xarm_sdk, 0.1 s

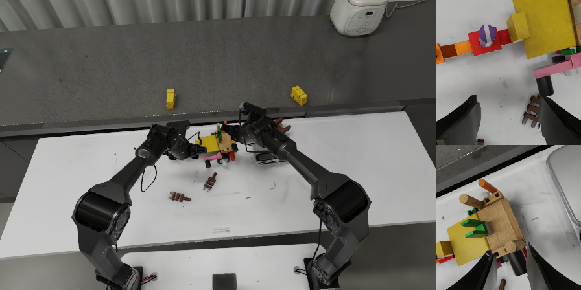R 409 -73 173, 49 20 -85, -19 -93 -33, 25. L 367 103 128, 26 -19 -95, -14 -98 16, 49. Camera -98 10 933, 53 -1 -85, -5 -100 -2
right.set_servo_cartesian([409.0, -72.6, 173.3, -158.9, -24.4, -20.4])
right.set_gripper_position(215)
left.set_servo_cartesian([366.8, 102.7, 128.1, 170.2, -16.0, -5.2])
left.set_gripper_position(423)

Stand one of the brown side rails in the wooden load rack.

right.set_servo_cartesian([385.1, -86.3, 169.8, -154.7, -14.3, -28.8])
right.set_gripper_position(219)
left.set_servo_cartesian([334.2, 82.6, 107.2, 175.7, -11.6, -17.0])
left.set_gripper_position(426)
